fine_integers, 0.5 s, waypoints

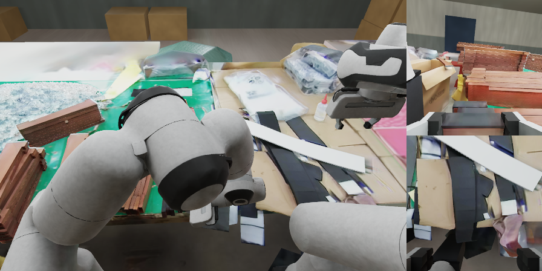R 320 -470 366, -3 2 -100, 1 -100 -2, 78. L 272 62 86, 7 96 -27, 99 -5 10, 52. Camera -218 24 800, 76 -5 -65, -6 -100 1
31968,-47037,36623,-31255,-215,425,7770,27186,6172,8610,-14135,-14526,-11831,5220

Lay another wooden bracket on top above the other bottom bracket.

31970,-47044,36620,-31258,-222,419,7770,37448,8309,15034,-17798,-18589,-7286,4179
